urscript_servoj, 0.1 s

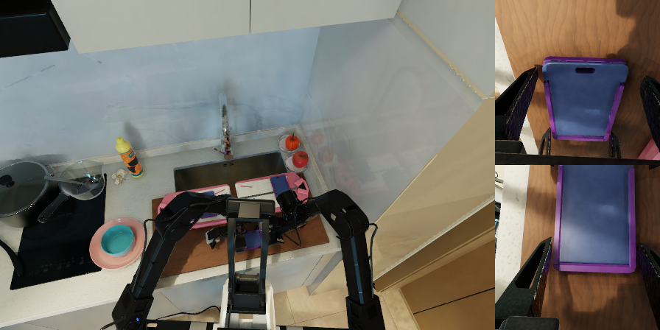R joints 29 115 -67 6 35 -74, 298 -43 32, -17 73 -67, 97 24 1, 66. L joints -51 122 -92 44 19 -152, 280 39 34, 1 -1 -100, 97 24 0, 80. Camera -104 2 1071, 57 1 -82, 4 -100 1
servoj([0.5139, 2.0118, -1.1652, 0.1090, 0.6165, -1.2916]) # right
rq_move(72) # right
servoj([-0.8885, 2.1251, -1.6109, 0.7651, 0.3381, -2.6576]) # left
rq_move(35) # left

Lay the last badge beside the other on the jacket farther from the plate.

rq_move(112) # right
servoj([-0.8890, 2.1286, -1.6250, 0.7888, 0.3371, -2.6580]) # left
rq_move(34) # left
